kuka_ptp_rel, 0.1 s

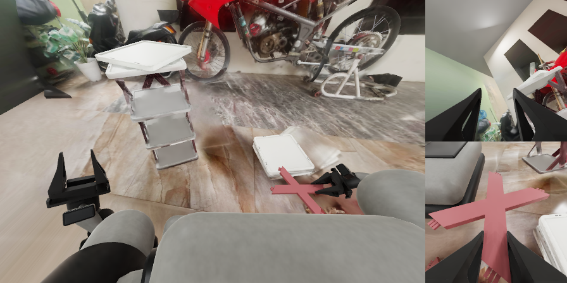R joints 14 72 -3 -80 42 -42 -94, 340 -350 188, -3 89 -46, 100 3 -1, 32. L joints 51 5 47 -136 16 -63 -12, 255 361 488, 57 -4 82, 52 -76 -40, 45. Torso joints 11. Base. Camera 64 58 733, 70 2 -71, 2 -100 -1

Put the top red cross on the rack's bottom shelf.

R: GRIP(0.0)
L: GRIP(46.1)
SET_base({forward 1.5, left 4.5, turn_left 0.28})
